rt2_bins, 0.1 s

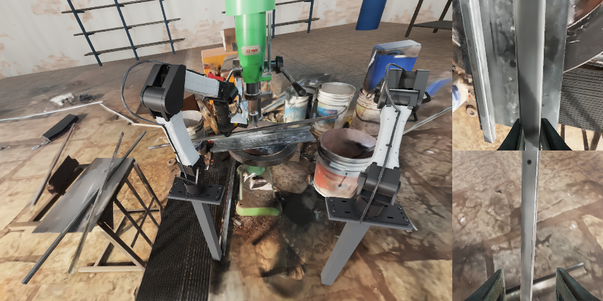R 508 -591 67, 6 -85 -53, -99 3 -16, 38. L 286 215 91, 27 3 -96, -93 -26 -27, 13. Camera -418 -6 569, 75 25 -62, 23 -97 -12

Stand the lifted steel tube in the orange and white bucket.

0 129 133 134 127 127 131 153 126 133 130 125 125 125 255
